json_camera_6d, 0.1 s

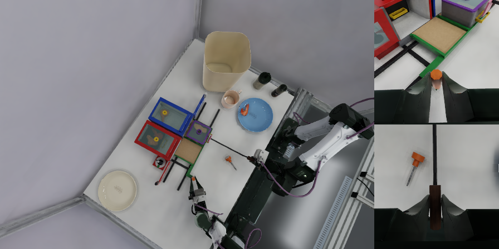R 327 177 871, -67 -23 71, 47 -87 16, 18. L 32 277 888, -23 -92 32, 97 -23 4, 16. Camera 986, 0 -18 -98
{"right": {"position": [0.327, 0.177, 0.871], "rotation": [-0.581, -0.437, -0.687, 0.465, -0.871, 0.160], "gripper": 0.018}, "left": {"position": [0.032, 0.277, 0.888], "rotation": [-0.033, -0.317, -0.948, 0.972, -0.232, 0.044], "gripper": 0.016}}

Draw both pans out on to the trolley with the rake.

{"right": {"position": [0.328, 0.171, 0.861], "rotation": [-0.582, -0.435, -0.687, 0.467, -0.871, 0.156], "gripper": 0.000}, "left": {"position": [0.032, 0.278, 0.892], "rotation": [-0.045, -0.331, -0.943, 0.971, -0.236, 0.037], "gripper": 0.009}}
